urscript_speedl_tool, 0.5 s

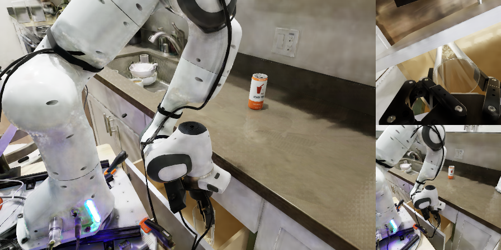R 52 650 516, 11 99 2, -27 1 96, 74. Camera 438, 0 51 86, 100 0 0

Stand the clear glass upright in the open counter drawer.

speedl(in_tool([0.009, 0.004, 0.137, 0.00, 0.07, 0.00]), a=5)
rq_move(158)
